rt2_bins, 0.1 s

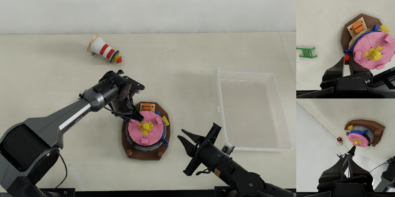R 182 -120 190, 69 59 -41, -72 50 -49, 15. L 288 71 93, -1 0 -100, -58 -82 1, 11. Camera 9 -10 834, 42 -1 -91, -1 -100 0

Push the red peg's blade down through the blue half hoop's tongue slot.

0 128 128 128 128 128 128 216 128 128 126 128 128 128 255
